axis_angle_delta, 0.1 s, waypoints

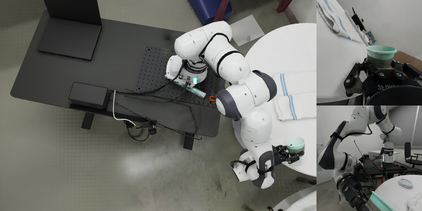R 565 -315 89, 83 55 0, 30 -45 84, 74. Camera -63 -626 1391, -6 29 -96, 98 20 -1

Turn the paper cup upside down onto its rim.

position: -0.5 1.4 1.5; rotation: -0.83 -0.55 0.00 41.1; gripper: 7.3
